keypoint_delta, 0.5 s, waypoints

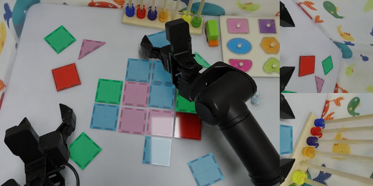R 61 710 453, -26 53 81, 95 0 31, 87. L -246 667 188, -33 57 75, 92 0 40, 87. Camera 752, 0 94 34, 100 0 0

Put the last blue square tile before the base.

R502528499497500499505500502 L499499500507502501498502500
